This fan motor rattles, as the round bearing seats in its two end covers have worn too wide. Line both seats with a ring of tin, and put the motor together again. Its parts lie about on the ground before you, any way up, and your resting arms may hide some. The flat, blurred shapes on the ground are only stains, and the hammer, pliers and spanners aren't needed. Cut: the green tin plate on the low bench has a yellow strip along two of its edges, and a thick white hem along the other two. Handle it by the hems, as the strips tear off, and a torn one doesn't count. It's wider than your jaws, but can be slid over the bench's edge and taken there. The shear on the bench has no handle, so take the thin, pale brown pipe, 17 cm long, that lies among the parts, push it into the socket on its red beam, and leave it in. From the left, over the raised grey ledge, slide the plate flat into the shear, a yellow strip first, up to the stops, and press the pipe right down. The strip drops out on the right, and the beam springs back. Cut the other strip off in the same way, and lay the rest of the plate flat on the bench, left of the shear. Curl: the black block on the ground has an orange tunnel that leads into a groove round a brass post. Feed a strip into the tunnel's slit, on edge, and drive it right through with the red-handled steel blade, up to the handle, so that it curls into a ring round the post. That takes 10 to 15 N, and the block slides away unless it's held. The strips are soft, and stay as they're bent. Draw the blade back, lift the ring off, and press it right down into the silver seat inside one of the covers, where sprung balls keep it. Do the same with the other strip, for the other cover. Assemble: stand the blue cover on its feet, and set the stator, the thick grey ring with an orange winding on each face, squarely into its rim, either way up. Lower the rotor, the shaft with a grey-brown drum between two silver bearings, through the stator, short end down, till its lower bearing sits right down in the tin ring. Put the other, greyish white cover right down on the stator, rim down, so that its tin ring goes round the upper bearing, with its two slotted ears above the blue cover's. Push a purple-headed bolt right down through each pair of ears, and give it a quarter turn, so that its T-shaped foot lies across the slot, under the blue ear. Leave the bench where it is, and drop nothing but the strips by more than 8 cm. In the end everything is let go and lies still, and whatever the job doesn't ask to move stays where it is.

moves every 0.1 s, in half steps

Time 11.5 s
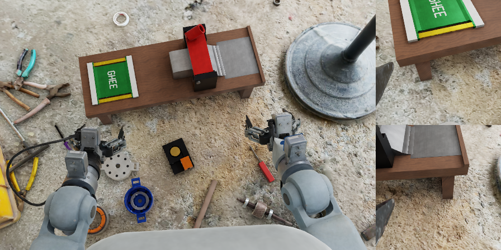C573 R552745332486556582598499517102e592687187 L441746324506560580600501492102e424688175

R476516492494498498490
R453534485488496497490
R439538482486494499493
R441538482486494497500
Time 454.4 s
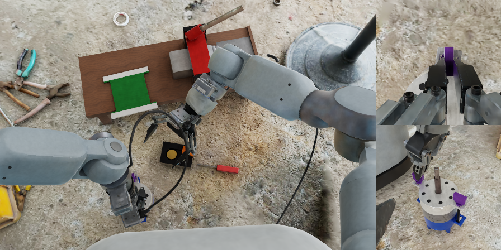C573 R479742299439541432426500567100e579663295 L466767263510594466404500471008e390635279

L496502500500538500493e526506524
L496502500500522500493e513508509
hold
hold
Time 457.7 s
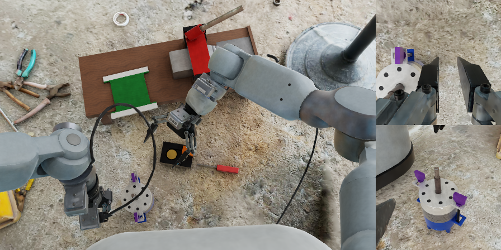C573 R479742299439541432426500567100e579663295 L447746260505594465401500485018e374620262

hold
hold
hold
hold
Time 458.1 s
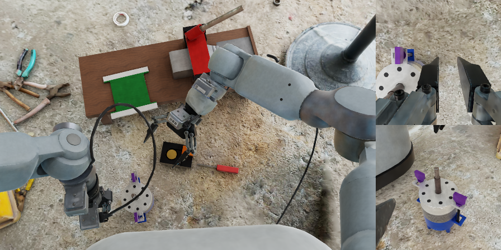C573 R479742299439541432426500567100e579663295 L447746260505594465401500485018e374620262

done
